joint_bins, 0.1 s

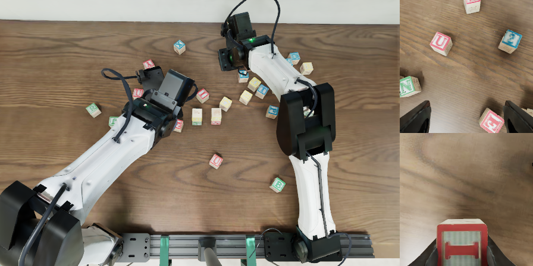R joints 17 145 119 -35 1 3, 579 -79 39, 47 13 -87, 25 -97 -1, 30. L joints -29 92 63 -34 -27 -40, 368 135 147, 58 20 -79, 31 -95 -1, 58. Camera 62 34 787, 32 -2 -95, 0 -100 2

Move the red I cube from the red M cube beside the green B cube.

129 120 121 126 131 135 36 140 130 132 121 136 132 156
